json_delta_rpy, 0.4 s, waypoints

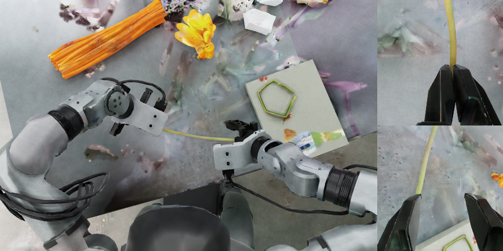R 239 -78 101, 34 50 -80, 88 14 46, 42. L 264 106 68, -12 -33 -94, -92 40 -2, 3. Camera 151 1 871, 13 1 -99, 4 -100 -1

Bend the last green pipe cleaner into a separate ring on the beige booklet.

{"right": {"position": {"x": -1.2, "y": -0.4, "z": -2.8}, "rotation": {"roll": -0.2, "pitch": 0.0, "yaw": 0.2}, "grip": 0.54}, "left": {"position": {"x": -5.3, "y": -20.9, "z": 4.8}, "rotation": {"roll": -3.8, "pitch": 2.8, "yaw": 8.3}, "grip": 0.00}}
